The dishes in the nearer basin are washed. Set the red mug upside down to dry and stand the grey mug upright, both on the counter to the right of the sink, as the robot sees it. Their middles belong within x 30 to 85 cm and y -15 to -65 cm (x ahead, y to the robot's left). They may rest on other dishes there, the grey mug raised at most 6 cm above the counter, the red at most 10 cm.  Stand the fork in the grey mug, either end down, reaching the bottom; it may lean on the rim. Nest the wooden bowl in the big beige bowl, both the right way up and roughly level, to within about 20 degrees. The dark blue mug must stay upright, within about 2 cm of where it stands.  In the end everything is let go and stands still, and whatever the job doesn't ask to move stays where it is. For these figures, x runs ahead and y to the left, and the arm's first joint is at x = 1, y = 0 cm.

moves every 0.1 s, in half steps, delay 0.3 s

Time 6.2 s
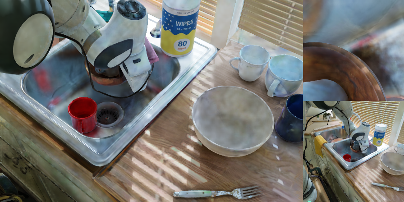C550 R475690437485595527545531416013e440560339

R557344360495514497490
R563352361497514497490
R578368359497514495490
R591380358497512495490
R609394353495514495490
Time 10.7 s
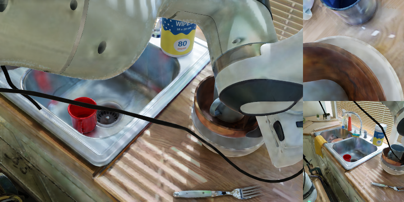C550 R549646354493596527521528406013e442550310

R516542494491498496490
R517536496491496496490
R517530498491496496490
R517524498493496496490
R515522500493496496490
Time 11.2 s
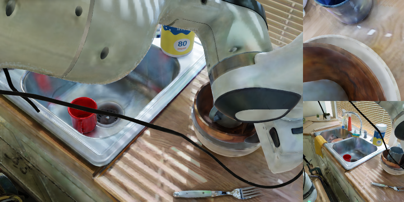C550 R550650353495596527520527406013e442550310

R515520500493496496490
R515518500493496496490
R515518500493496496514
R512518501495496497514
R510512503497496497510
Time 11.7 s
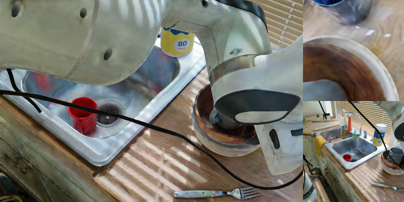C550 R550651353495596526520526406013e442550310

R506512500
R505512497
R503510497
R502508499
hold
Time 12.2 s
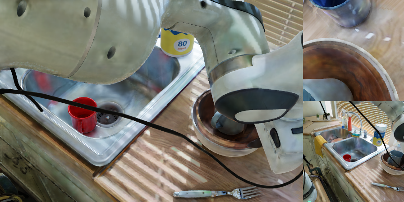C550 R551653353497597524521524405025e443550311

hold
hold
hold
R499494498
R499486496
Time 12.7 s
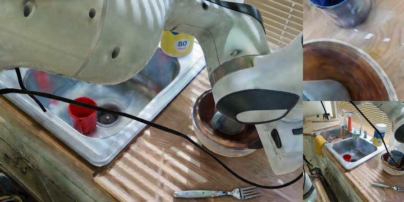C550 R552653353497597523522524405025e444551311

R497468489
R494450482498502499500
R470438463496508499506
R446430447497514497506
R405450428496524493510
R371476417495530488507
R360520418496532484506
R359556428496532483500
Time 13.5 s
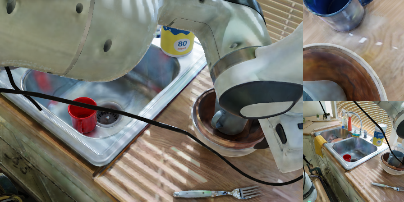C550 R552648350499598520521520404032e440549309

R383578449500526485500
R410586466501520490500
R441566481502514494500
R466544489501510496500
R481518493501508498500
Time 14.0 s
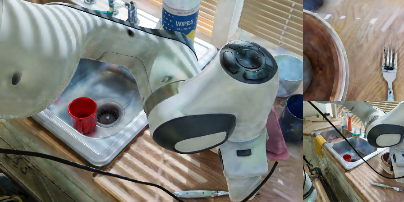C550 R535655337511598514506514401040e424545298

R489502495501506498500
R491498496501506498500
R491498496501506498500
R491498496500506500500
R491498494500506500500
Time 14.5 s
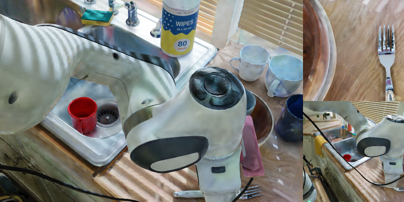C550 R530662336513598514504514401040e422544298

R491498496
R491498496
R492496498
R494494498
R494492500
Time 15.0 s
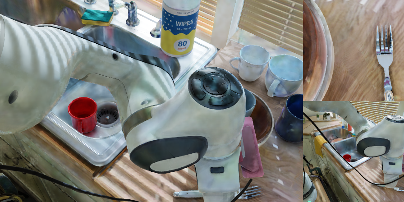C550 R530663335513598513502513401040e422544298

R496492501
R496494501
R498498499
hold
hold
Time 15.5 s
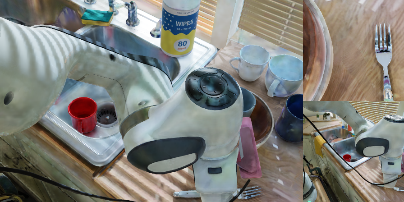C550 R529662335513598514501514401040e421544297

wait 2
R501508498500500506500
R501514496501498511500
R501528490503498521500
R505542487507496531500
R516552488507496535500
R525562490506496533500
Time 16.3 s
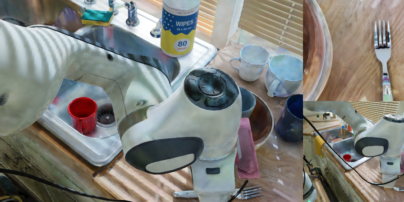C550 R528663335511598514501514401040e421544297

R529562499504496524500
R527560507504496517500
R524552510503496511500
R520542511504498507500
R518530511
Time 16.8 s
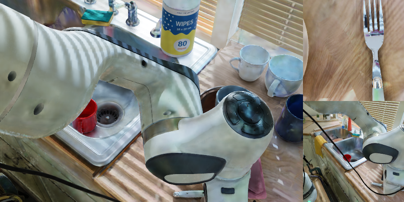C550 R526670331495599516499516401040e429545301

R518522511
R520516511
R520514509
R520514509
R520514509
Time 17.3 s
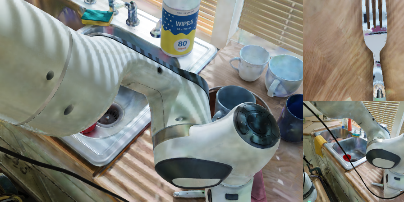C550 R527675331491598516499515401040e434547304

R520514509
R517514506
R513514505
R505514503
R501516502
R500500500500500500500
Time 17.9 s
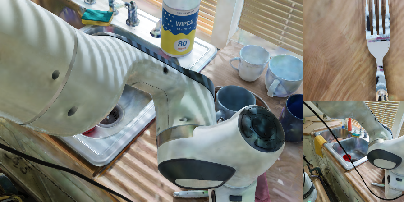C550 R529675332491598518499518402040e435547304

hold
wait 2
R498504499500500500489
R498508499500500500489
R498508499500500500466
R498506501500500500471
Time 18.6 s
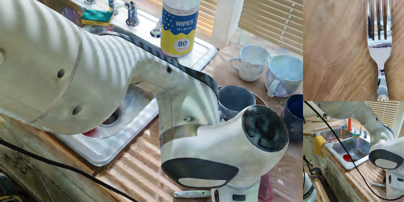C550 R530675332492598518500518402037e436547305

R498506501500500500486
R496504501500500500488
R496504501500500500488
R496504501500500500488
R496496501
R496488501
R496462501500494494490
R498436501499488489490
R497388503500474475490
R497344503501464465490
R493314513506452452490
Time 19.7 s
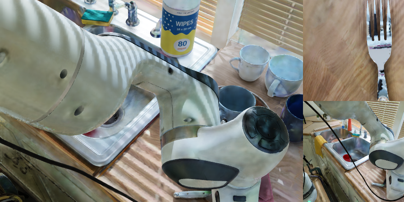C550 R530675332492598518501518402014e435547304

R487304519510444445490
R482322530516440440490
R480344538518438439490
R484360547522436438490
R489368557527434437490
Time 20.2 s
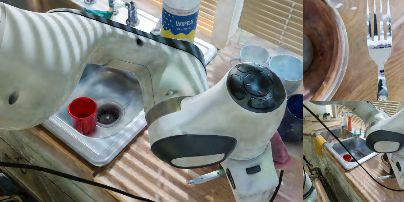C550 R536652335510597521530517406014e423545296

R499374576534434439490
R504376590540432442490
R514388615545434448490
R521398636549434455490
R529420644544446464490
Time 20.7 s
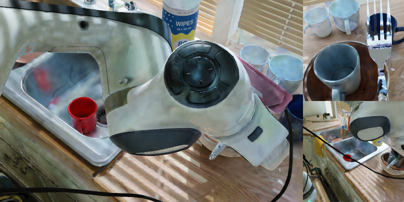C550 R539628346534583544571509430014e411546282

R533436645540454473490
R529468627529470483490
R526492608523480490490
R517518570516488496490
R510536540511494499490
